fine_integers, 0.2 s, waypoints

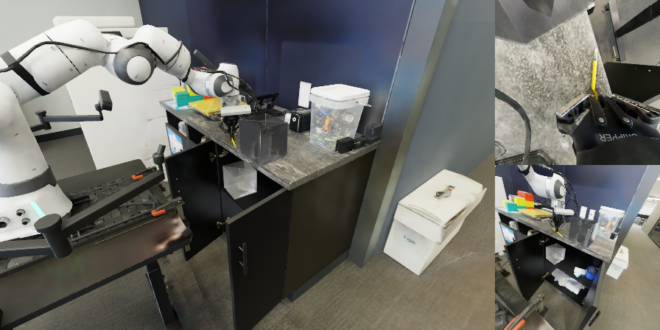R 745 211 13, 0 0 -100, -95 32 0, 7. Camera 204 -797 497, 46 74 -49, 84 -54 -2
74493,21142,1310,18331,-25491,8,712

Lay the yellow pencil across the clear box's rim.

74475,21142,1863,18328,-25496,18,0
